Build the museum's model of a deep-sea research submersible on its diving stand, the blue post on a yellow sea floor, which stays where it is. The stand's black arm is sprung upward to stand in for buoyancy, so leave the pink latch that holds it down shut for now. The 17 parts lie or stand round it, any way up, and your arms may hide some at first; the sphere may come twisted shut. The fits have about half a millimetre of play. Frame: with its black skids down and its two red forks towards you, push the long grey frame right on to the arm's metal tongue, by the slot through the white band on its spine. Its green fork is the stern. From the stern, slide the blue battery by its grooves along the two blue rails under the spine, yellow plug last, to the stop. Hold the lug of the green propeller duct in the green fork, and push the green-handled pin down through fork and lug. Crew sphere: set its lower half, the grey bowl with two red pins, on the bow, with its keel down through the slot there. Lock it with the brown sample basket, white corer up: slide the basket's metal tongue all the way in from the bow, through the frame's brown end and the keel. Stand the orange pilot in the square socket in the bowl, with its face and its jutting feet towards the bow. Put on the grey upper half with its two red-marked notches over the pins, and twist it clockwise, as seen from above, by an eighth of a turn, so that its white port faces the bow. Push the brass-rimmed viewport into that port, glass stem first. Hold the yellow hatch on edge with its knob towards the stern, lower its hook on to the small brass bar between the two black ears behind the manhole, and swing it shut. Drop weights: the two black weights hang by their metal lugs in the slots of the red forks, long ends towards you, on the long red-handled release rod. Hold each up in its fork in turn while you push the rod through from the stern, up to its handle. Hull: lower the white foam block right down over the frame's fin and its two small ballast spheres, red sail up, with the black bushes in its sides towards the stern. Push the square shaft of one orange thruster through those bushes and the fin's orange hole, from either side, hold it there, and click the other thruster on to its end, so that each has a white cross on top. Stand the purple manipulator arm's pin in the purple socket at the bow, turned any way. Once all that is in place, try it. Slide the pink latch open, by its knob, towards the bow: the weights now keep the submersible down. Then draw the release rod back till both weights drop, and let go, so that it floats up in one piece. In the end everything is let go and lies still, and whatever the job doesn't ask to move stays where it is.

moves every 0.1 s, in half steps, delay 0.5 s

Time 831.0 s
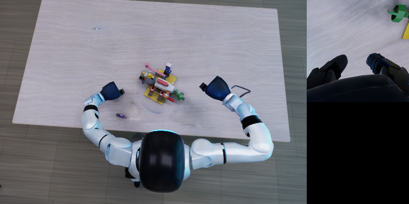C577 R566700311513597523412501548032e587652250 L449741320491594533596499527025e438685269

L597426486500504466490
L601434488502504466490
L588438491502504468490
L572446492501502474490
